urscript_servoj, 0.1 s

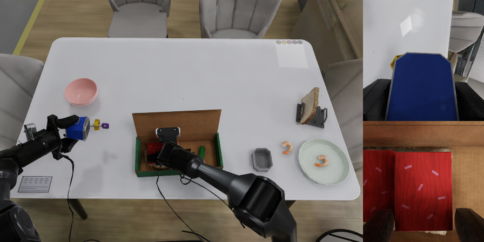R joints 52 115 -85 -20 51 59, 322 22 56, 34 3 -94, 6 -100 -1, 56. L joints 33 92 -51 -79 56 19, 380 328 174, 73 -49 -48, 47 -15 87, 53. Camera -3 -5 896, 49 -1 -87, -1 -100 1
servoj([0.9125, 2.0122, -1.4894, -0.3519, 0.8841, 1.0378]) # right
rq_move(85) # right
servoj([0.5781, 1.6091, -0.8853, -1.3712, 0.9849, 0.3280]) # left
rq_move(92) # left

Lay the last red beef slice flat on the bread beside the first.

servoj([0.9069, 2.0317, -1.4880, -0.3519, 0.8778, 1.0417]) # right
rq_move(92) # right
rq_move(113) # left
